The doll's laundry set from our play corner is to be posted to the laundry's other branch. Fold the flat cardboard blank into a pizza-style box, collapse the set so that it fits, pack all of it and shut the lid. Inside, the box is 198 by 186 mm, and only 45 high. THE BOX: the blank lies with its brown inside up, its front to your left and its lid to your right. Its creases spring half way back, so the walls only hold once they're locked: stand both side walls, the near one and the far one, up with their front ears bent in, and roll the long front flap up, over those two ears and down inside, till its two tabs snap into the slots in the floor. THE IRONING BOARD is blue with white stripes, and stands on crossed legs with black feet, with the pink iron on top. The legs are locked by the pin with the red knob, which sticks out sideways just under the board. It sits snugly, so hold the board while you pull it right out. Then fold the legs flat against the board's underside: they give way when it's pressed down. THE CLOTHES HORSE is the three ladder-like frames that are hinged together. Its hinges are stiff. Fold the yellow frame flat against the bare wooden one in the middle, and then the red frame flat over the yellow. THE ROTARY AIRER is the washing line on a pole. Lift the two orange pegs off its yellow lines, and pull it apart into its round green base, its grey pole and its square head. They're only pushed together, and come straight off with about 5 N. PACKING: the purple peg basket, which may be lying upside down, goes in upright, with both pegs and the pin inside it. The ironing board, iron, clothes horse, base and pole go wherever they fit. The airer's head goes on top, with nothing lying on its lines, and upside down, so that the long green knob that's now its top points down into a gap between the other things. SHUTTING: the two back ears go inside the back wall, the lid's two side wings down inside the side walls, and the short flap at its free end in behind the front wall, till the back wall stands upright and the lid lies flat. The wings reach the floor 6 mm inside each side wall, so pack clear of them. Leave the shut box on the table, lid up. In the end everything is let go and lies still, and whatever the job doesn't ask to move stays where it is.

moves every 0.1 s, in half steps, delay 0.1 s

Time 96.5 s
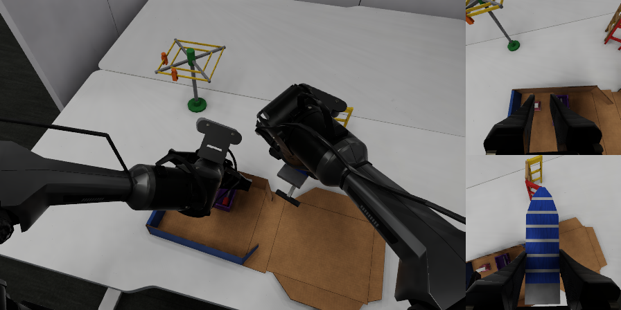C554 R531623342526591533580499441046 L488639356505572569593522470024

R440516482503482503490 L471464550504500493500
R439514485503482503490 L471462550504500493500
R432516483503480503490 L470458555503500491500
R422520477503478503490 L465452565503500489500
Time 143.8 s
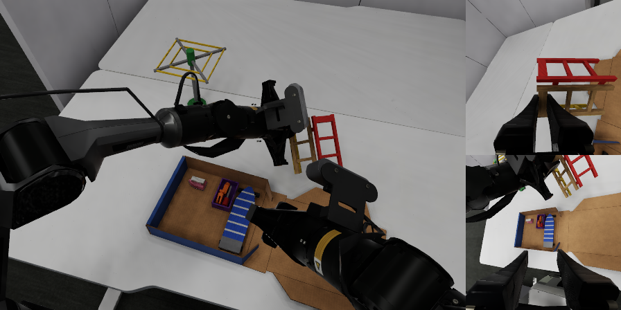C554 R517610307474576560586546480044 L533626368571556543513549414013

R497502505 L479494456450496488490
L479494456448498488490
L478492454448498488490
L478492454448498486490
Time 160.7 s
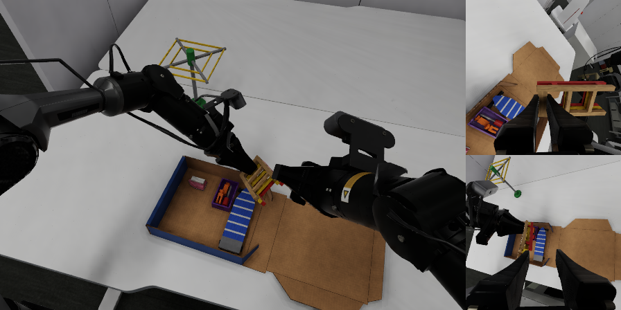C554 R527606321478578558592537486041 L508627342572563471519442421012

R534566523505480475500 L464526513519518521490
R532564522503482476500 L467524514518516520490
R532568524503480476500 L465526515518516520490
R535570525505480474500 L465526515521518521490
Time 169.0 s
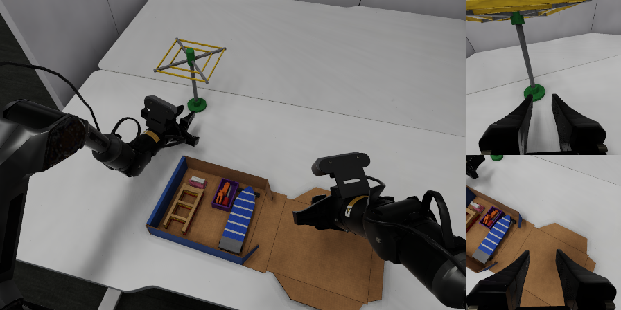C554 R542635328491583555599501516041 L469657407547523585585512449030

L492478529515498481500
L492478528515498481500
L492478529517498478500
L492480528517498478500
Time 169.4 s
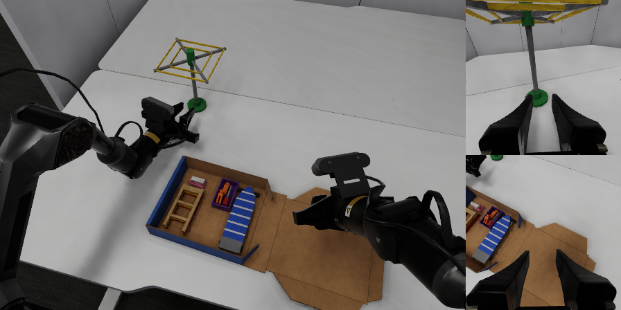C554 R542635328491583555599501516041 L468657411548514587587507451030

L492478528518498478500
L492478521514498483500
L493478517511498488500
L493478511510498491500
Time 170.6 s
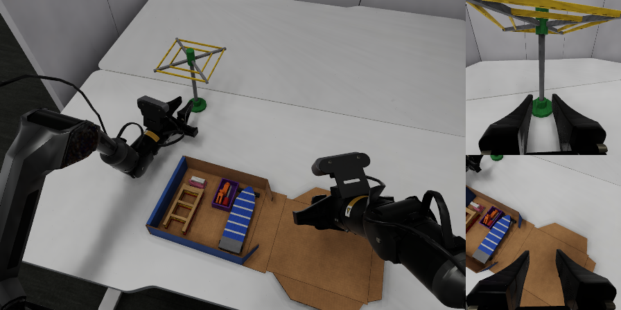C554 R542635328491583555599501516041 L467655415548504588588501452030

L501496498
L501496498
L501496498
L501496498
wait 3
L510492520
L519490536503502497500
L521494542504502499500
L517510537
L515526531491500505500
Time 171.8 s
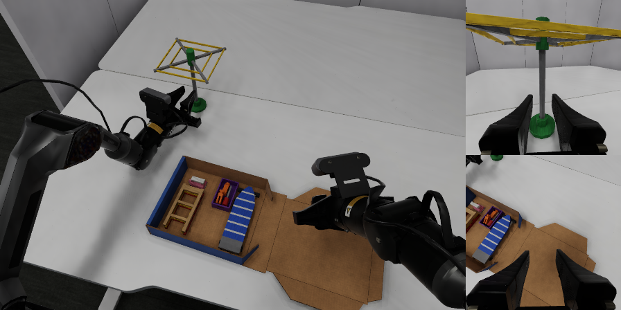C554 R542635328491583555599501516041 L469650420549495587587501451030

L512534528485500506500
L513536523485500506500
L512536519486500508500
L511534517486500508500
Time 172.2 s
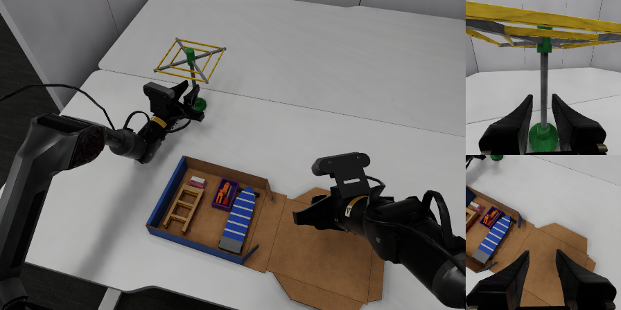C554 R542635328491583555599501516041 L471649424549494587587501451030

L510534514486498508500
L510534514487498506500
L510534514487500506500
L507534510487500506500
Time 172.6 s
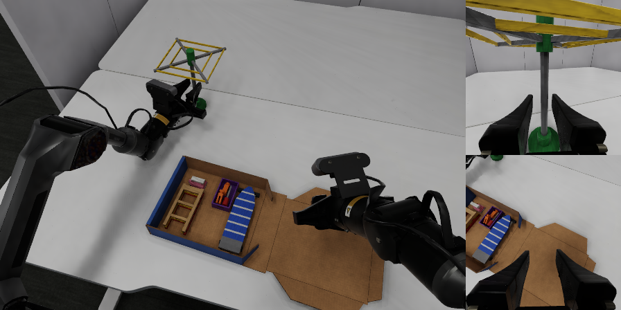C554 R542635328491583555599501516041 L472649426549494587587501451030

L506534505485498506500
L503534503486498508500
L503534503488498508500
L502532501488498508500
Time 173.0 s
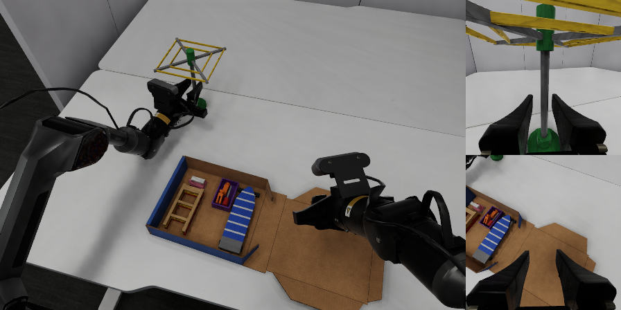C554 R542635328491583555599501516041 L473649427549495587587501451030

L502532501488498508500
L502528501489500505500
L501520502493500504500
L501512502
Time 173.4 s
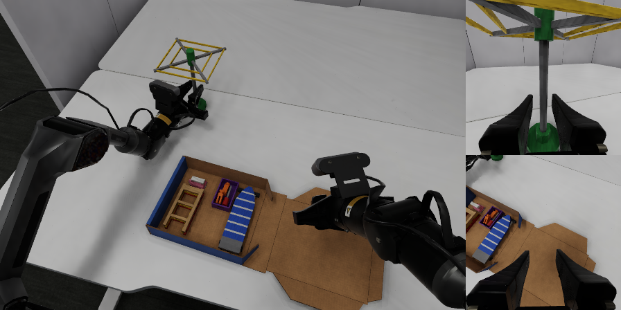C554 R542635328491583555599501516041 L473653427549500587587501451030

L500502500
hold
hold
hold
R487496491507502504500 L502498499500500500470
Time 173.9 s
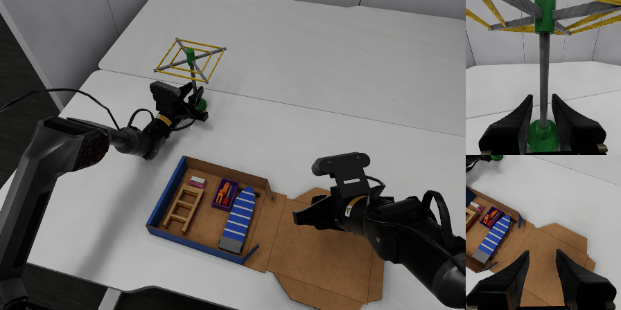C554 R542635328491583555599501516041 L473654427549501587587501451030

R471492481516504510500 L504498499500500500470
R462486476522504517500 L504498499500500500486
R456478478525502520500 L502498499500500500492
R454476478524500524500 L502498499500500500492
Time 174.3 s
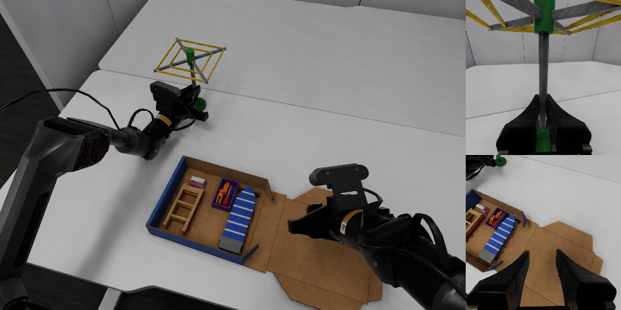C554 R539636325489580559599504514041 L473654427549501587587501451010

R453476476521500529500 L502498499500500500492
R456476478521498535500 L502468499
R456478478522498539500 L499438498
R469480486517498530500 L499438498
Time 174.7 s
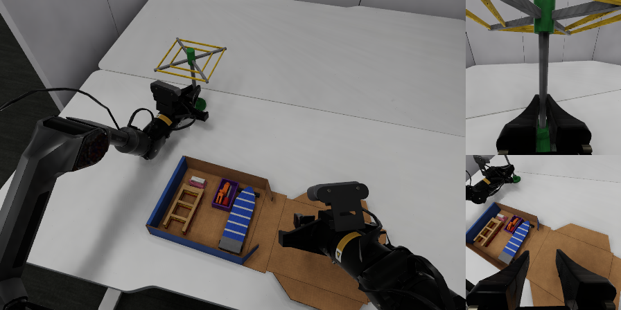C554 R532634320477569568597518514041 L474653427549502587587501451010

R464478484512498534500 L499428490499498502492
R456476478509494537500 L503428480495496506492
R450476471504492543500 L510446457486494515492
R447476468501492546500 L518458440479492521492
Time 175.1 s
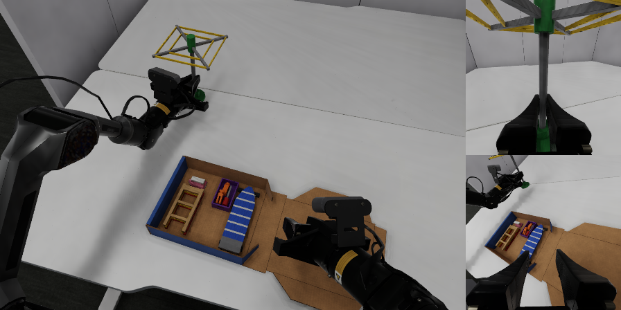C554 R526633317465560572592536516041 L474642425548506587588503452010

R451478469497492545500 L521476425474494524492
R456478471494492542500 L522488418473496527492
R469482480495494531500 L513492438479496521492
R471484481493492527500 L511492438480498518492
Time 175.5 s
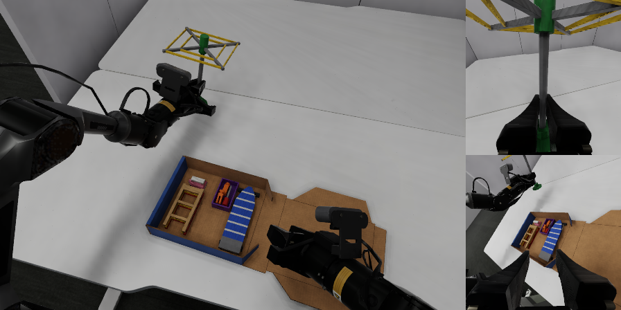C554 R519631312449552569581557517041 L479638413544525586587509452010

R471484481492492528500 L513492433478500517492
R471486481491494526500 L514492435480502516492
R470492484490492524500 L517490430477506515492
R469498488488492522500 L517490424477508515492
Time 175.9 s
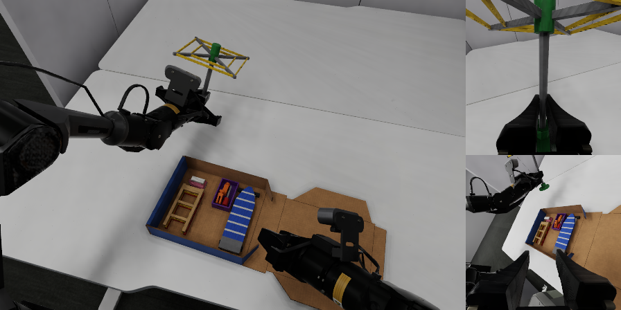C554 R514629310440547565571569516041 L482637402542540581586512450010

R471500492487492520500 L516492426477508513492
R469506501491494513500 L519492423476512511492
R470508513498498507500 L520492421476514509492
R473506521 L518494428477514507492
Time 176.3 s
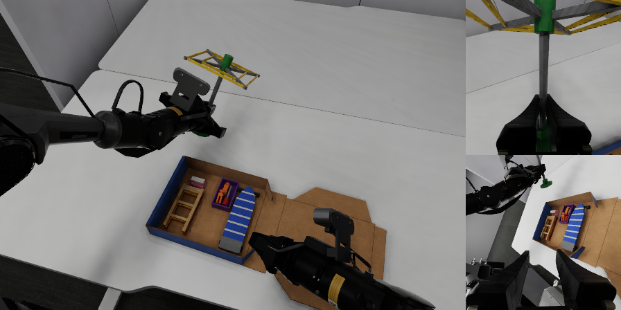C554 R510630309434545560563576513041 L486636389543554572581512442010

R482498518 L519494425475516506492
R489492512 L520494421474518504492
R491490505 L519492425476518503492
R493490504 L520494421475522501492
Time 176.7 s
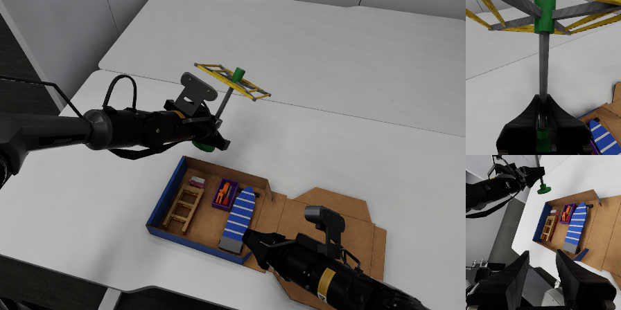C554 R508632311434545560563577512041 L490635377547565559575506434010

R495492504 L522494418473524500492
R495492504 L517494432477520499492
R494494502 L521494429476522497492
R496496501 L521492425475524495492
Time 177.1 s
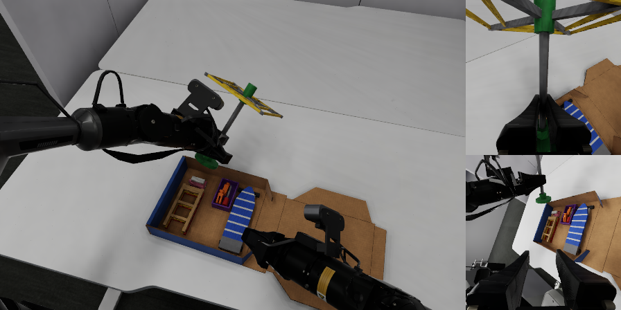C554 R508631311434544560563577513041 L494634365553573543565496425010

L517490439480520496492
L520490434479522492492
L522490427476526490492
L517492445481520491492
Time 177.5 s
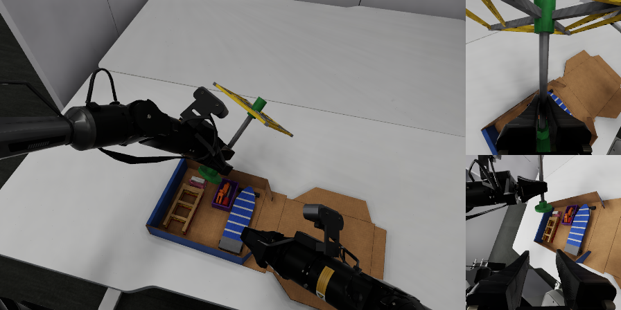C554 R507631311433544560563577514041 L497633354560576526555485418010

L517492439478522490492
L519490432476526488492
L522488420472530483492
L523488416470532482492
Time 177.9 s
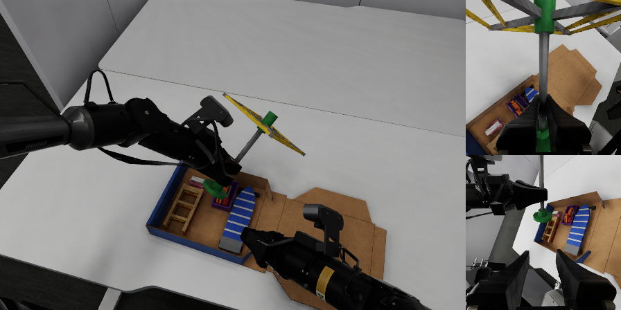C554 R507631311433544560563577514041 L500632346565575512545475414010

L514492444479522485492
L510496451479518485492
L509500453480516487492
L509502453478516488492
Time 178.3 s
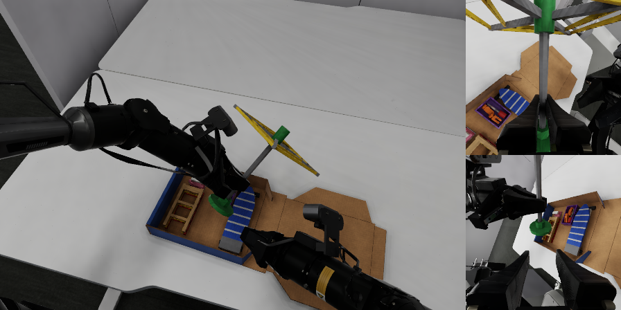C554 R507631311433544560563577514041 L504629334573568491527460413010

L507502467483512491492
L504502472485510492492
L503502474485508492492
L503502474485508492492
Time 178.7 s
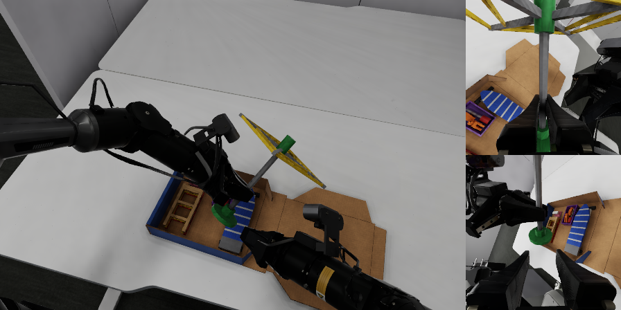C554 R507631311433544560563577514041 L506629329575564481519453414010

L503502476485508492492
L502502479485508492492
L502502479486508494492
L502502479488506493492
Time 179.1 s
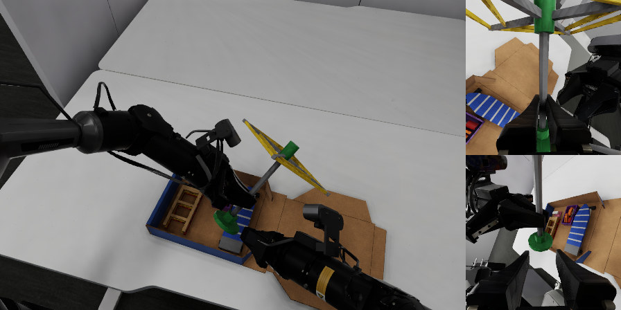C554 R507631311433544560563577514041 L507629325576560475513448416010

L501500483488504495492
L498500488491502497492
L498502492493502496492
L496502495493500498492
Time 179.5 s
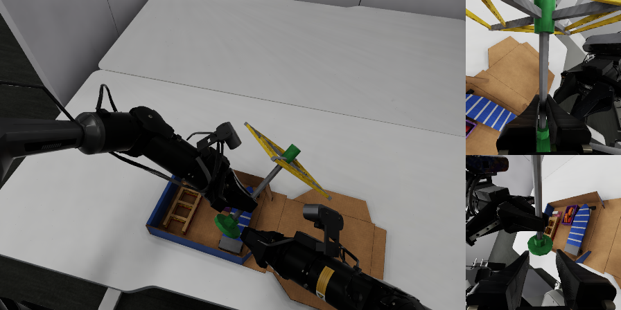C554 R507631311433544560563577514041 L507629324577558472510445417010

L496504495493500498492
L496504495493500498492
L497502497
hold
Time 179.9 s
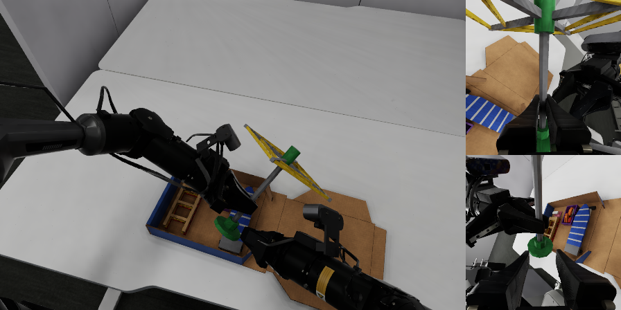C554 R507631311433544560563577514041 L507629323577556470509444418010

hold
hold
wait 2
R488502514
R476504526501498498500
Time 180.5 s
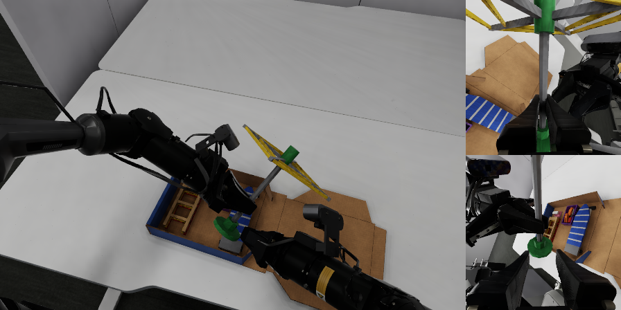C554 R507631311433544560563577514041 L507629323577556470509443418010

R472504531
R477506528
R482510522
R486512517
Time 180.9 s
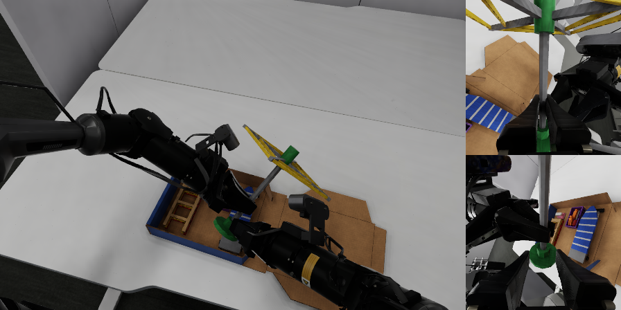C554 R502631316433543560563576515041 L507629323577556470509443418010

R489510514
R489508512
R489506512
R491504511
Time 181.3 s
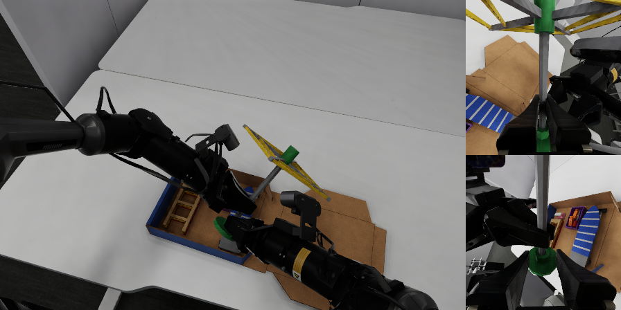C554 R500634318433544560563576515041 L507629323577556470509443418010

R491504511
R493502506
R497500503
R499498502
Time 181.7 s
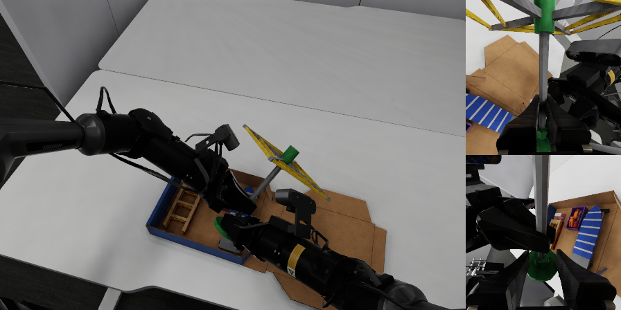C554 R499635319433545560564576514041 L507629323577556470509443418010

hold
R498498501500500500469
R500498500500500500469
R500498500500500500482
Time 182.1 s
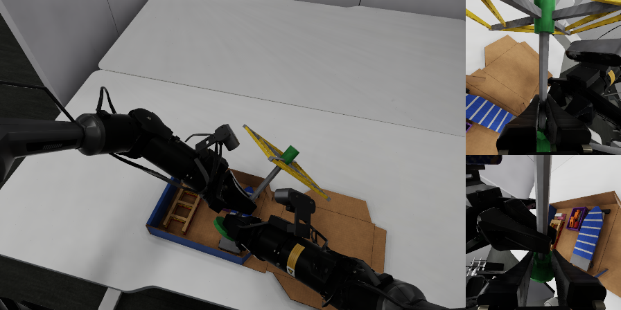C554 R499634319433544560563576515026 L507629323577556470509443418010

R500500500500500500487
R500500500500500500487
R500498500500500500487
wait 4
R501508496497500497490 L504496505502498499492
R499514490496498495490 L508490512501496498492
R498520488494498495490 L510486518503494495492
R497524484494498495490 L511480522504492493492
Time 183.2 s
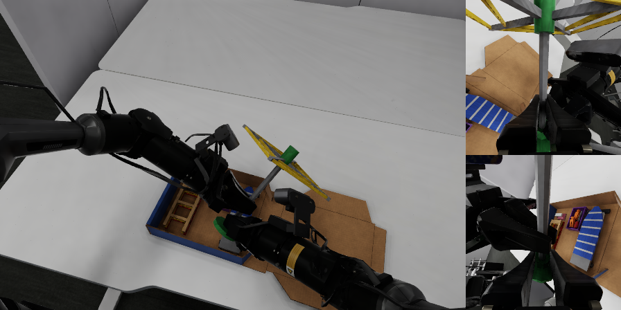C554 R499634319433545560564576514023 L507629323577556470509443419010

R496528480493494492490 L514476525507492494492
R497534476492492488490 L516474526507492496492
R497538476491494490490 L515470531508490493492
R496542474489496491490 L517466535510488491492
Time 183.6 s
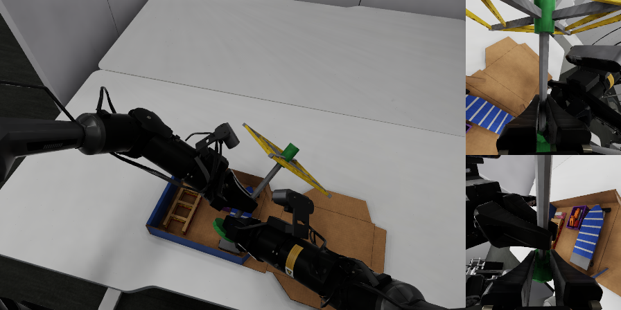C554 R498635319433545559564575515023 L508628323578555470510442419010

R499540475491496490490 L514470531510488491492
R504536478493496490490 L512474528511492495492
R503528482495494489490 L511476524510496497492
R502524487495496491490 L508478521508496498492
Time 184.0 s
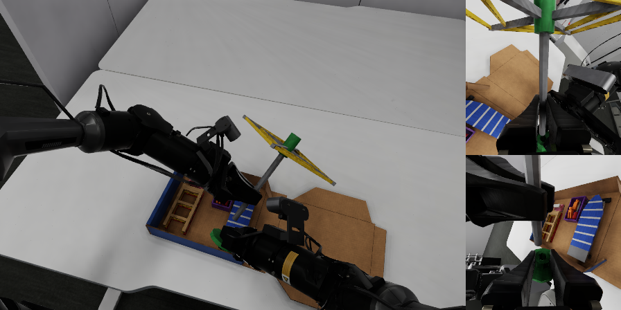C554 R497639316433550555566573514023 L510625326581553474511443419010

R500522487496498495490 L505484517508496498492
R498518488 L505488515506496498492
R497518489 L505488515506496498492
R497516489 L505486517506496498492
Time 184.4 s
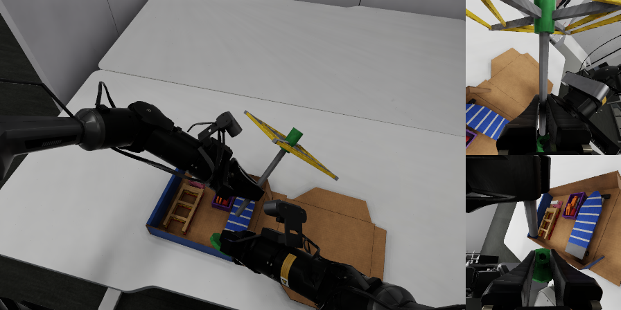C554 R497641314434552554568572514023 L510624327582552475511443418010

R497514490 L505488517506496500492
R500510492 L505488515506496500492
R500508494 L504490513506496500492
R501506496 L502492512506498500492
